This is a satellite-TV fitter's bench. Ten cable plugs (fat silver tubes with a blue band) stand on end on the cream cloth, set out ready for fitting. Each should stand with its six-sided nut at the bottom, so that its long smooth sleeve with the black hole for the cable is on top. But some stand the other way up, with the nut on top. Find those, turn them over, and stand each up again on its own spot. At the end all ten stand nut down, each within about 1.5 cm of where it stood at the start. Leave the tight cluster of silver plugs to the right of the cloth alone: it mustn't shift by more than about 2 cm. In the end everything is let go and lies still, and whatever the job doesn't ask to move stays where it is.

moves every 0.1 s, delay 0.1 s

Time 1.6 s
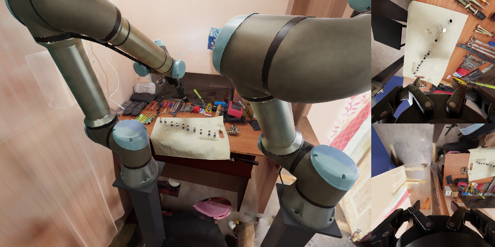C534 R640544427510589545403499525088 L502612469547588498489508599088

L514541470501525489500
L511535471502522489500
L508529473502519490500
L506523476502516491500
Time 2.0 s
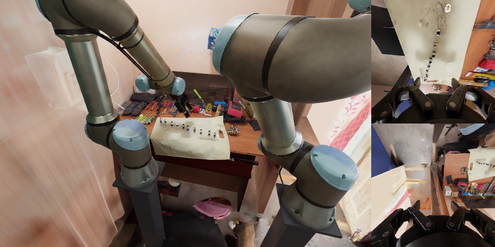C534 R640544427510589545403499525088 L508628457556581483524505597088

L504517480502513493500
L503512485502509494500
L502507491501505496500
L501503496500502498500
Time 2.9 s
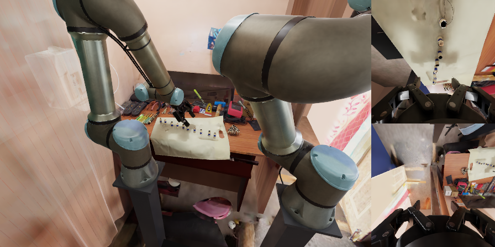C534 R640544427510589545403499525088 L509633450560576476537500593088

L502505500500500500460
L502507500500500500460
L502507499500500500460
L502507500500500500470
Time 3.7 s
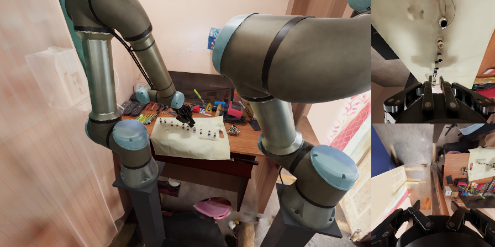C534 R640544427510589545403499525088 L510637450560576476537500593024

L503513499
L503517498
L502512498
L502509499
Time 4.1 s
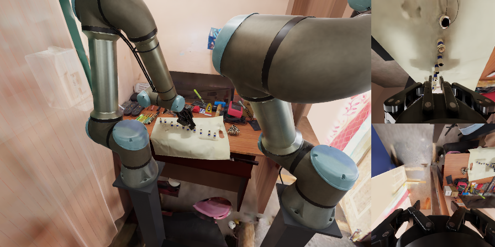C534 R640544427510589545403499525088 L511641450560576476537500593024

L501505500
L501505499500500500476
L501502499500500500476
L501501499500500500477
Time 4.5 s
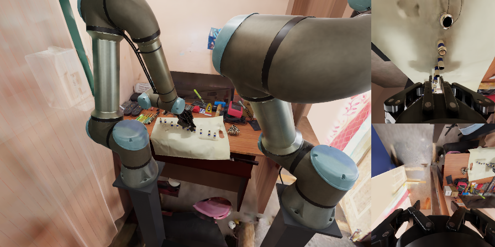C534 R640544427510589545403499525088 L511643450560576476537500593017

L501501500500500500489
L500499500503500508489
L499497499506500516489
L497496497509500522490
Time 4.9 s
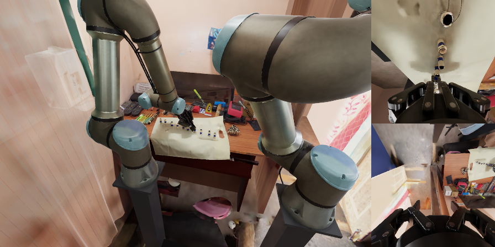C534 R640544427510589545403499525088 L511643450553582479537500593011

L497496497509500521490
L496498495509500520490
L495499495508500520490
L494500494509500520490
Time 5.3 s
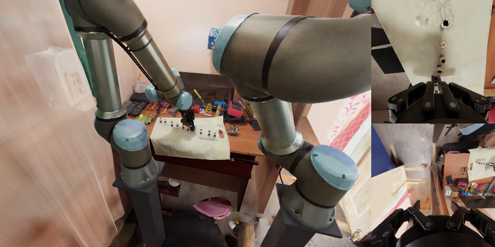C534 R640544427510589545403499525088 L509642448529595488537500593011

L493500494509500521490
L492500493509500521490
L492500493508500521490
L492500492508500520490
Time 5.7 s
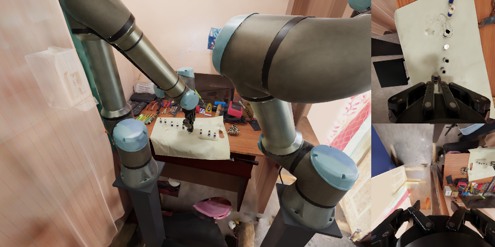C534 R640544427510589545403499525088 L506643446506600497537500593011

L493500493508500519490
L495500495506500512490
L496501496505501512490
L495502495505501512490
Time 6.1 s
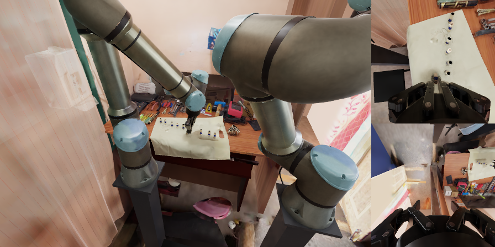C534 R640544427510589545403499525088 L504643444485599506537500593011

L495501495506500514490
L495501496506500512490
L496501496505500512490
L496502496505500512490
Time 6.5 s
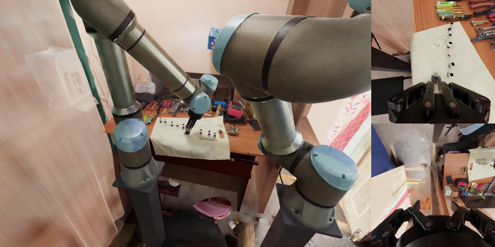C534 R640544427510589545403499525088 L502644442469594513537500593011

L498501497503500509490
L498502497504500509490
L498501497503500509490
L498502497504500510490
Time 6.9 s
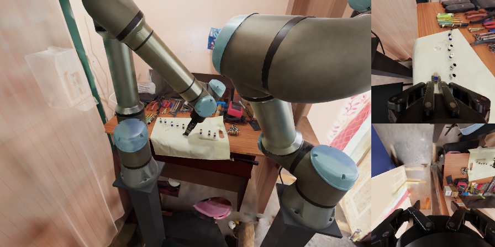C534 R640544427510589545403499525088 L500644441457589517537500593011

L498501498503500509490
L499501498503500506490
L499501499503500506490
L500502499503500506490
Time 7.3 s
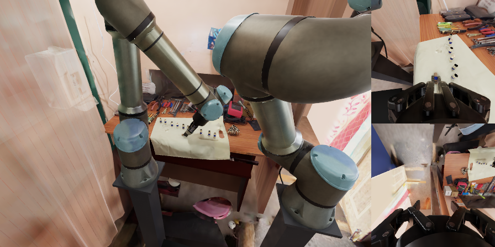C534 R640544427510589545403499525088 L499645440448583520537500593011

L500502499503500507490
L500502499503500507490
L499501499503500507490
L499502498503500507490
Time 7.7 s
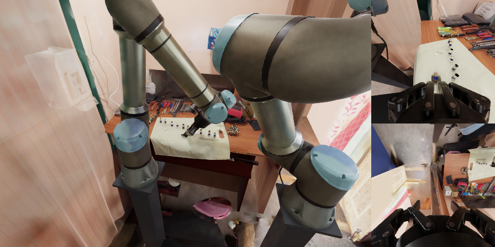C534 R640544427510589545403499525088 L499645440441578523537500593011

L500501499502500504490
L500502499502500505490
L500501500502500506490
L500502499503500508490
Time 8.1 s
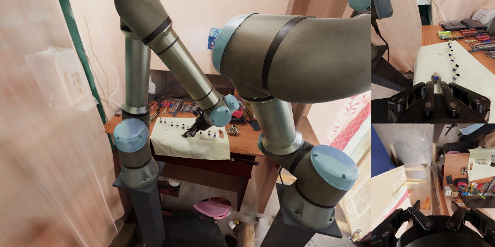C534 R640544427510589545403499525088 L498646439436573525537500593011

L501502500503501508490
L501502499504501508490
L501501500502500505490
L500501499501500502514
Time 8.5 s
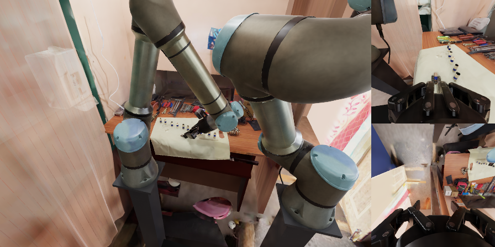C534 R640544427510589545403499525088 L498647439429565528537500593011

L501501500500500500513
L500501500500500500513
hold
hold
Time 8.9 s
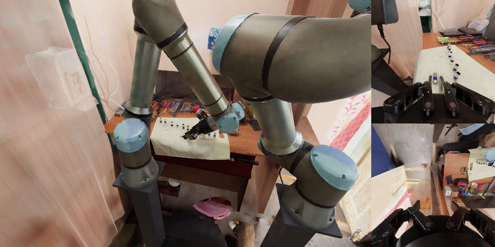C534 R640544427510589545403499525088 L498647439429564528537500593024

hold
hold
L500500500497500492500
L499500500494500484500
L498499500491500479500
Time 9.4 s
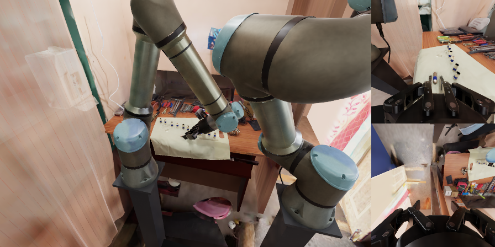C534 R640544427510589545403499525088 L499647439432568527537500593024

L498499500491500479500
L498500500491500479500
L498501501491500478500
L498501501491500478500
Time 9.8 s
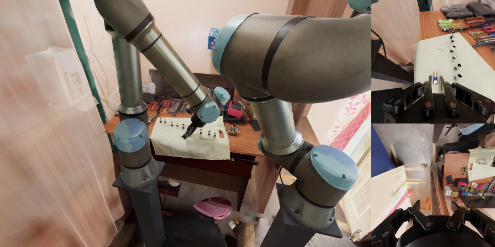C534 R640544427510589545403499525088 L498647439454587518537500593024

L498500501491500478500
L498500500492500478500
L498500500491500479500
L498500500491500479500
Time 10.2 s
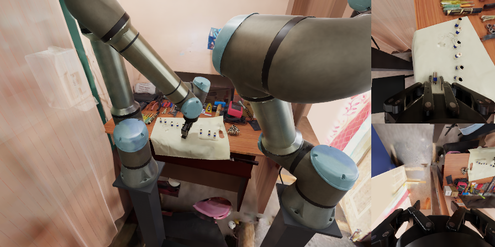C534 R640544427510589545403499525088 L498647439480598508537500593024

L498500500491500479500
L498500500492500478500
L498500500491500478500
L498500500491500478500
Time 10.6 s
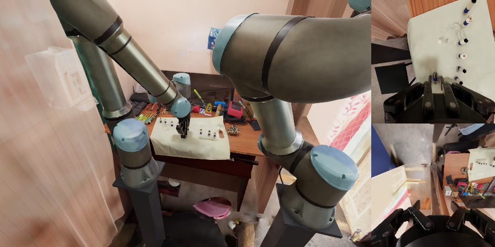C534 R640544427510589545403499525088 L498647439507600498537500593024

L498500500491500479500
L498500500491500479500
L498500500491500479500
L498501500494500486500
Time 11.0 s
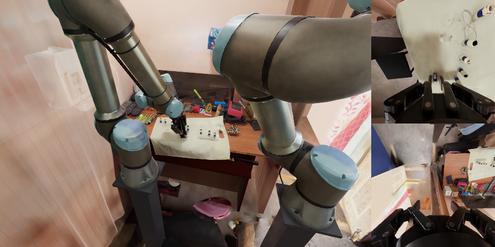C534 R640544427510589545403499525088 L497647440534593487537500593024

L498500499495500487500
L498500499494500485500
L498500500494499486500
L499500500494500486500
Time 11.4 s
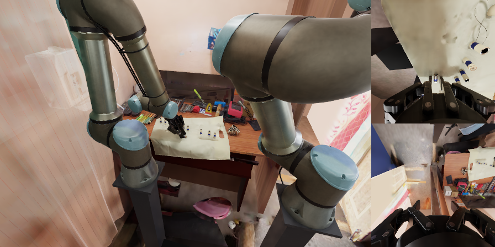C534 R640544427510589545403499525088 L497647439551584480537500593024

L499499501494500486500
L498500501495500486500
L499500501495500487500
L499501500494500486500
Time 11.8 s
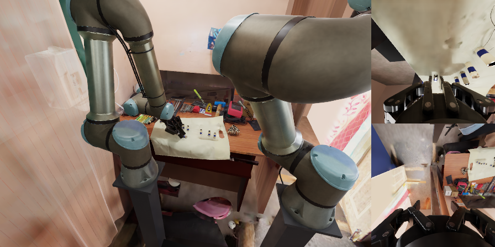C534 R640544427510589545403499525088 L497646440564572475537500593024

L498501500494500486500
L499501500497499492500
hold
L500501500500500500476
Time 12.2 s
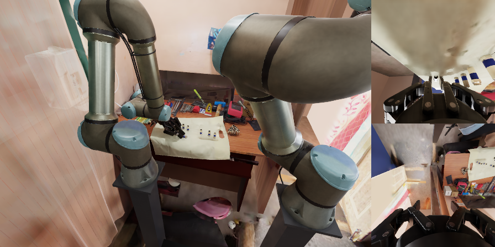C534 R640544427510589545403499525088 L496647440574561471537500593024

L499501499499501500476
L500501499499500500477
L500501500500500500488
L500501500500500500489
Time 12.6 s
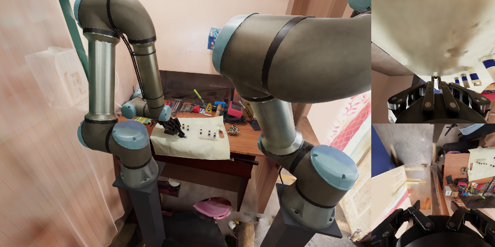C534 R640544427510589545403499525088 L496647440574561471536500593012

L500501500500501500489
hold
hold
hold
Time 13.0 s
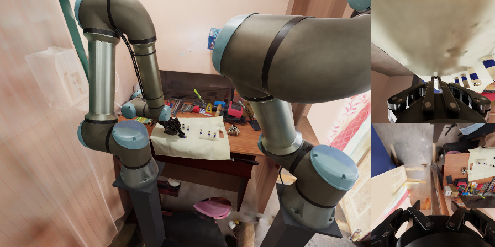C534 R640544427510589545403499525088 L496647440574561471537500593012

L500497500503500508490
L501495501506500516490
L503493502509500521490
L505494503509500521490
L507495503509500520490
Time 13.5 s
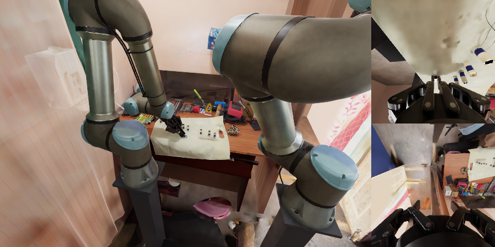C534 R640544427510589545403499525088 L497645440561576476537500593012

L508496504508500521490
L510497505508500521490
L511496507508500521490
L512496507509500520490
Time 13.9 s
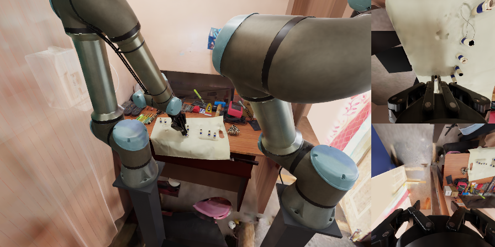C534 R640544427510589545403499525088 L500644442538591485537500593012

L512496507509500520490
L513497507509500520490
L513498508508500521490
L513498507508500521490
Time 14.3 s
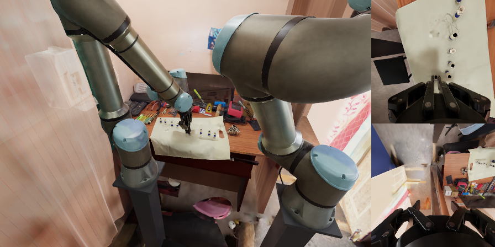C534 R640544427510589545403499525088 L504643444513599495537500593012

L513499507508500521490
L512499506509500521490
L511500507509500521490
L510500506509500521490
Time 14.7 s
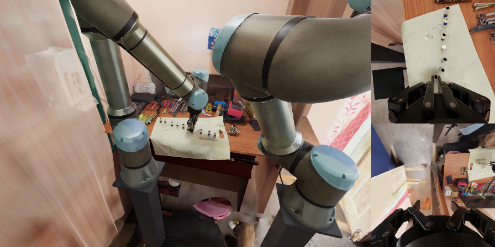C534 R640544427510589545403499525088 L508643447483598507537500593012

L510500505508500520490
L508500504508500520490
L507501503508500521490
L505501503508500521490
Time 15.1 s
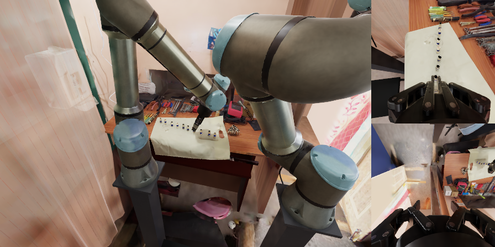C534 R640544427510589545403499525088 L511643449461591516537500593012

L504501501508500521490
L502501501505500513490
L501503500503500506490
L500502500
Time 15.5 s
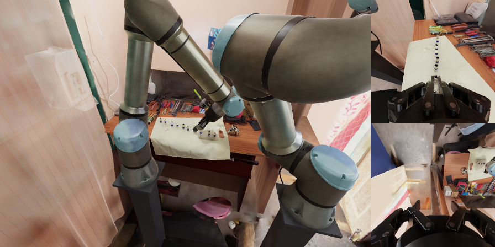C534 R640544427510589545403499525088 L512643450443579523537500593012

L499502500
L499501499500500500514
L499501499500500500513
L500499499500500500513
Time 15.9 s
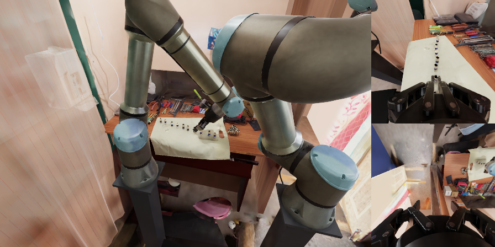C534 R640544427510589545403499525088 L512644450443579523537500593016

L500498500
L501492500
L500487500
L501483500
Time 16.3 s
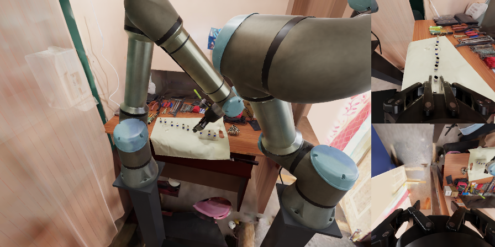C534 R640544427510589545403499525088 L512642450443579523537500593025

L500483500
L501483500
L500484500
L500491500
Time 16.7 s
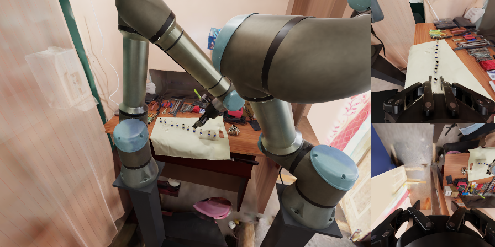C534 R640544427510589545403499525088 L512637450443579523537500593025

L500496500
hold
hold
L481501511501500503500
L445501528504500510500
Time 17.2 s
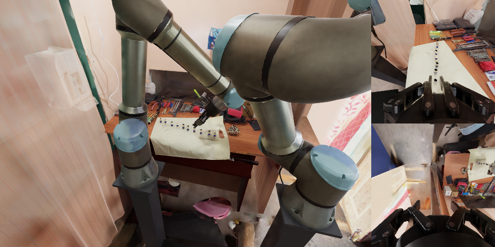C534 R640544427510589545403499525088 L512635450443578523537500593025

L429501534504500512500
L453500522503500508500
L485500507
hold
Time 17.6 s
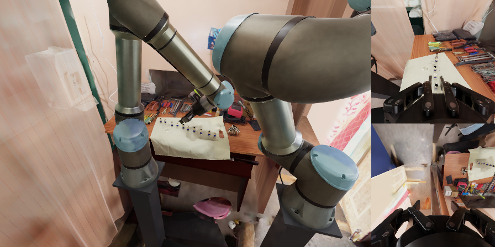C534 R640544427510589545403499525088 L494635459434571526537500593025

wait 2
L496505501
L493509502
L490513503
L490513504
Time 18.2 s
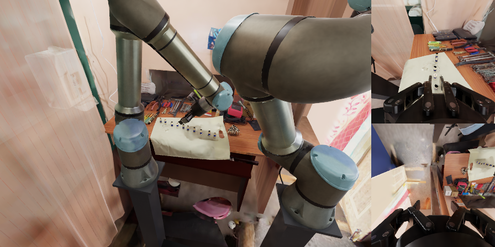C534 R640544427510589545403499525088 L492638459435571527537500593025

L490514504
L490513504
L492510503
L494507502
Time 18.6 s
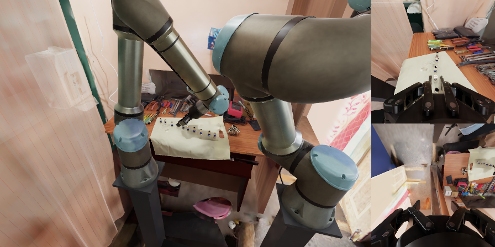C534 R640544427510589545403499525088 L488642461435571526537500593025

L496505501
L497504501500500501476
L498502501500500501476
L499501500500500500477
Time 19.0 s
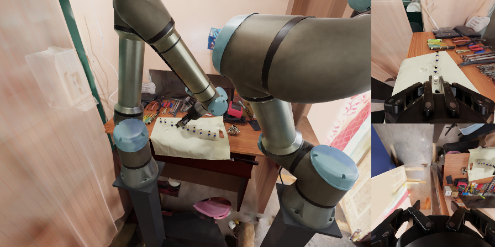C534 R640544427510589545403499525088 L487644461434570527537500593011

L500500500500500500490
L500498499495501493490
L499497498491502486490
L498496497488503480490
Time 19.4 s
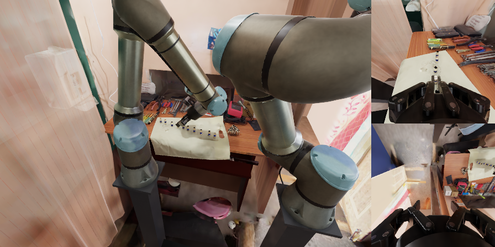C534 R640544427510589545403499525088 L488643461438574525538501592011

L498497495488504481490
L498498493488504481490
L497500492488504481490
L496501491488504481490
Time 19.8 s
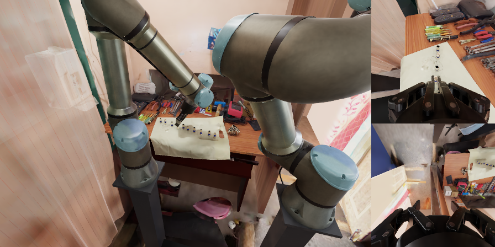C534 R640544427510589545403499525088 L487642459459590515543505590011

L496501490488504481490
L496501489488504481490
L496501488488504480490
L496502488488504481490
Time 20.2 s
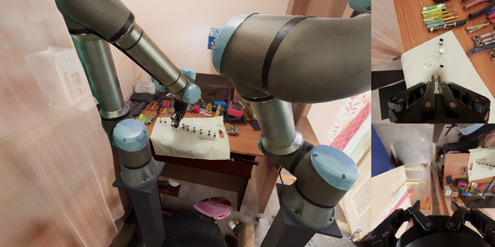C534 R640544427510589545403499525088 L486643455485599500550507586011

L496502488489504482490
L498501493493502488490
L498501493493502489490
L498502493493502489490
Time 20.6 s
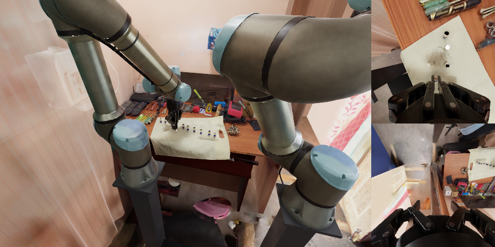C534 R640544427510589545403499525088 L485643452502599490554507584011

L497502492492503487490
L497503492493503488490
L497502493493503489490
L497503493493502489490
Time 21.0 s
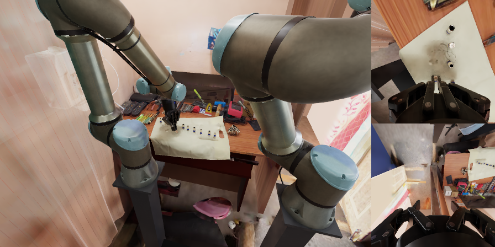C534 R640544427510589545403499525088 L484644449517597481558506582011

L498501496494501492490
L499502496495501492490
L499501497495502492490
L499502496494502490490
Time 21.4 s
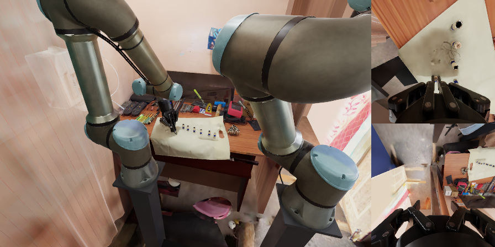C534 R640544427510589545403499525088 L483644447527593474560505580011

L499502496494502491490
L499502497496501494490
L499502498497501495490
L499501499497501494490
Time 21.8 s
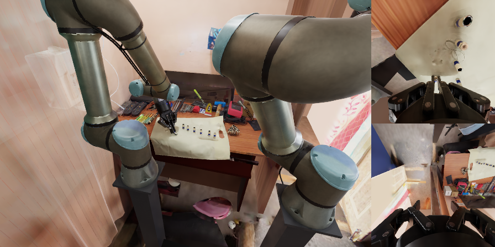C534 R640544427510589545403499525088 L483645446535588467562504578011

L500502498496502493490
L500502498496502493490
L500502498496501494490
L499502498496501494490
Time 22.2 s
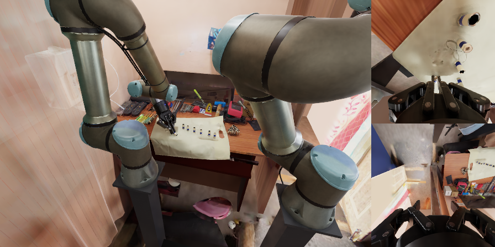C534 R640544427510589545403499525088 L483646445542582462564503577011

L499501499497501496490
L500501499497501496490
L500501500497501495490
L500502499495501493490
